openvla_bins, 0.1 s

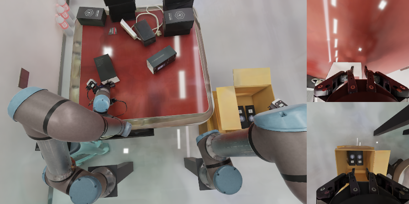R 659 82 939, 3 5 100, -100 5 3, 40. L -317 -121 1073, -21 -44 87, -93 37 -4, 40. Camera 1008, -4 -28 -96

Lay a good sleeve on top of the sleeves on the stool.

128 128 128 128 128 128 115 128 128 128 128 128 128 104
